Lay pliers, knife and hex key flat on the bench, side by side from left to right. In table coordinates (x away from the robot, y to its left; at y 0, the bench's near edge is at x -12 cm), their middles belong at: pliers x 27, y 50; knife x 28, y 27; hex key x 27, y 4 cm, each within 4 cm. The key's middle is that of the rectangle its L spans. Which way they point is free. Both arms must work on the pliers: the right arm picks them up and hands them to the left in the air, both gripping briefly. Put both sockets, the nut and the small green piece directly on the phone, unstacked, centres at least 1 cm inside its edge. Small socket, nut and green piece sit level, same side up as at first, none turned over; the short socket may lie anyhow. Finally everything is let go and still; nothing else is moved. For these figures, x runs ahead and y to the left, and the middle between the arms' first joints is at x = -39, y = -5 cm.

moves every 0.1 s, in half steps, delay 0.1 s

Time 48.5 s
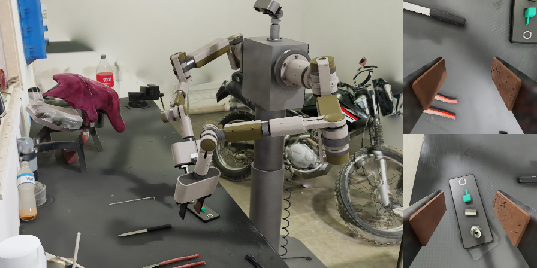C520 R498695631520581444406500466058 L490696581480594528582500558055

hold
hold
hold
hold
hold
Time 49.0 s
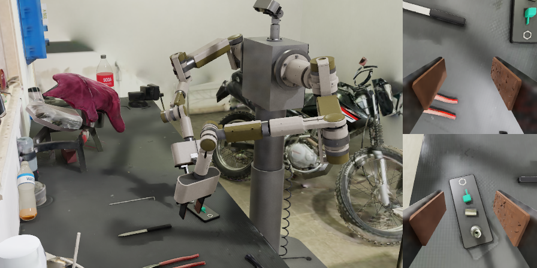C520 R498695631520581445406500467058 L490696581480594528582500558055

hold
hold
hold
hold
hold
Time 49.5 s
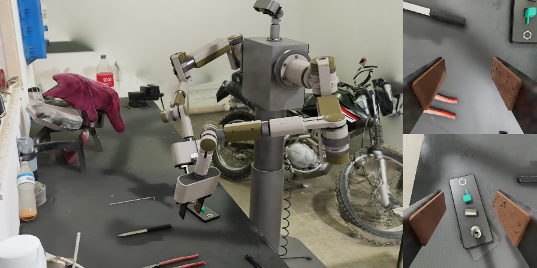C520 R498695631520581445406500467058 L490696581480594528582500558055

done
